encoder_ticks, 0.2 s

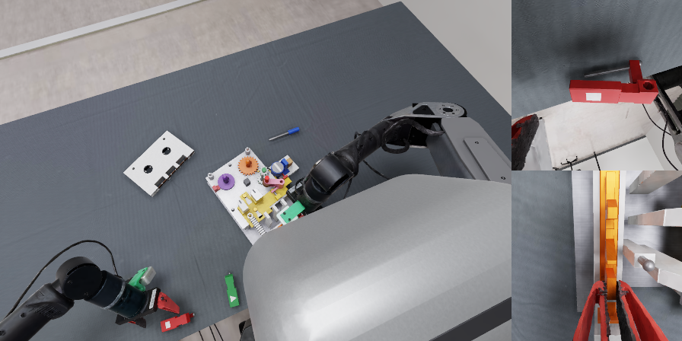R joints 18 146 -42 -24 -84 0, 261 -96 72, -5 20 -98, 97 24 0, 5. L joints -13 108 -54 -11 80 -40, 170 333 74, -54 -25 -81, -8 -94 34, 98. Camera 169 76 773, 34 -15 -93, -40 -91 0
2252,3713,1570,1770,1090,2051,5,1903,3282,1429,1920,2962,1598,98

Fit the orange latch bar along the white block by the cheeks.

2251,3715,1571,1766,1094,2054,20,1903,3282,1429,1920,2962,1598,98
